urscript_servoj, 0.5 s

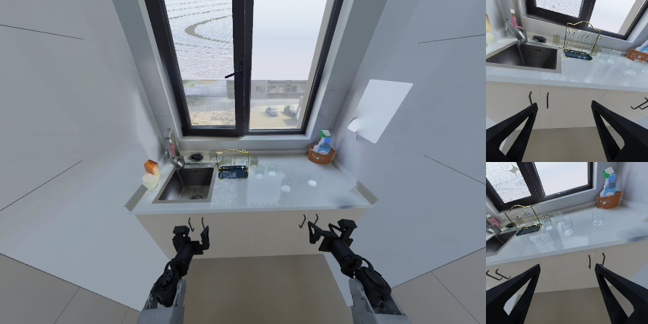R joints 28 -2 -8 135 -18 -35 1, 452 -257 147, 96 6 -28, 0 -98 -21, 89. L joints -28 3 7 -126 16 25 5, 468 256 85, 96 -9 -26, -4 -98 20, 89. Torso joints -310. Base. Camera 152 60 674, 82 0 -58, 0 -100 0
servoj([0.4859, -0.0358, -0.1405, 2.3596, -0.3194, -0.6084, 0.0119]) # right
rq_move(2) # right
servoj([-0.4888, 0.0604, 0.1225, -2.2038, 0.2855, 0.4364, 0.0810]) # left
rq_move(2) # left
set_torso([-0.310])
set_base([0.000, 0.000, 0.0000])

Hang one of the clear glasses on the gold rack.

servoj([0.4604, -0.0715, -0.1779, 2.3596, -0.3796, -0.6255, 0.0134]) # right
servoj([-0.4885, 0.0716, 0.1183, -2.2039, 0.3050, 0.4298, 0.0674]) # left
rq_move(3) # left
